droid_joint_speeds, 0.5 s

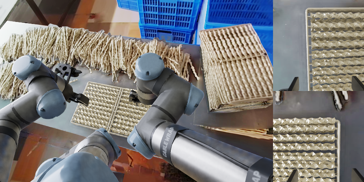R joints -25 -100 -119 -47 92 67, 328 89 72, 0 7 -100, -5 -100 -7, 87. L joints -41 -67 -146 -57 84 52, 292 394 73, 7 -7 -99, -6 -100 7, 88. Camera 73 0 757, 41 20 -89, 22 -97 -11

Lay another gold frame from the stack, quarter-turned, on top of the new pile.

done
